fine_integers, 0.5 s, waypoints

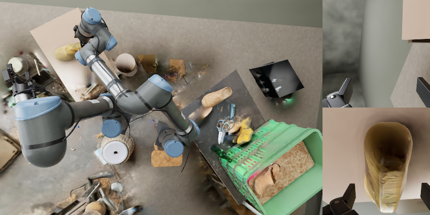R 404 582 67, -39 43 -81, -75 -66 1, 88. L 152 767 200, 71 61 -34, -21 -28 -94, 87. Camera 270 107 1090, -6 -16 -99, 35 -93 13
40398,58175,6677,-25313,11468,8168,8758,15209,76664,19978,-18205,7594,-6185,8699

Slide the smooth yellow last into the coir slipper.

40408,58105,1652,-25330,11461,8171,8760,15217,76662,19987,-18203,7598,-6185,8760
